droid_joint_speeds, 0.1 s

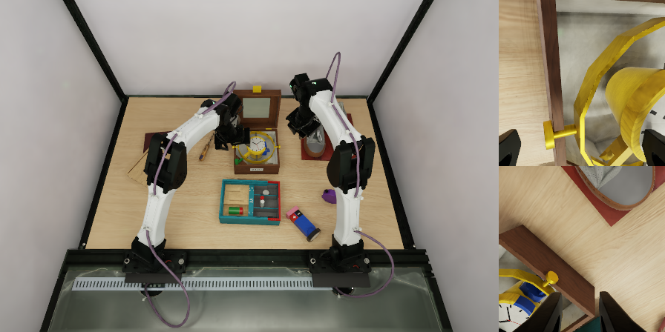R joints 15 124 121 -82 1 61, 422 -189 163, 10 1 -99, -71 -70 -8, 27. L joints -27 132 115 -60 14 -31, 423 36 84, 8 -31 -95, 0 -95 31, 89. Camera -179 -1 961, 50 -1 -86, 0 -100 1

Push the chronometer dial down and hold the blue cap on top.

[0.25, -0.03, -0.10, 0.20, 0.05, 0.26, 0.71, -0.02, 0.06, -0.14, 0.21, -0.01, -0.02, 0.04]
